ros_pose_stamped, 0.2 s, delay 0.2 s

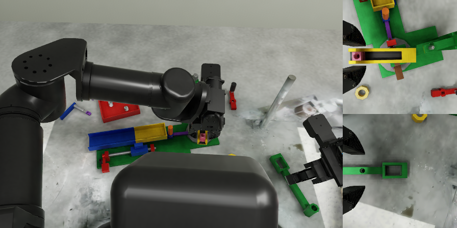R 318 -348 67, 24 9 -97, 35 -94 0, 55. L 418 -61 129, 23 -1 -97, -4 -100 0, 35. Camera -20 18 833, 59 2 -81, 4 -100 0
right_pose: {position: {x: 0.3184, y: -0.3477, z: 0.0666}, orientation: {x: -0.976, y: -0.178, z: -0.127, w: 0.024}}
right_gripper: {position: 0.0546}
left_pose: {position: {x: 0.4185, y: -0.0612, z: 0.1291}, orientation: {x: 0.993, y: -0.019, z: 0.114, w: 0.004}}
left_gripper: {position: 0.0352}

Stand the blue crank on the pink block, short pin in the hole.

right_pose: {position: {x: 0.3184, y: -0.3478, z: 0.0666}, orientation: {x: -0.976, y: -0.178, z: -0.127, w: 0.024}}
right_gripper: {position: 0.0559}
left_pose: {position: {x: 0.4122, y: -0.0619, z: 0.1544}, orientation: {x: 0.993, y: -0.020, z: 0.114, w: 0.004}}
left_gripper: {position: 0.0354}
